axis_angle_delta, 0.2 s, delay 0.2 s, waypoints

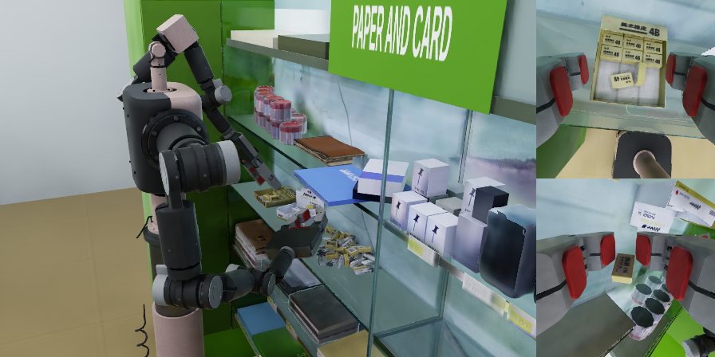R 462 -38 94, 68 73 7, -70 67 -25, 26. L 454 324 67, 58 -5 -81, 9 -99 13, 106. Camera -225 -1331 744, 35 87 -34, 93 -38 0

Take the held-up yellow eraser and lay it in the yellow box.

right position: 0.0 0.0 -0.2; rotation: 0.72 0.59 0.36 0.2; gripper: 2.6
left position: 0.2 -0.1 0.0; rotation: 0.37 -0.52 -0.77 1.1; gripper: 10.6
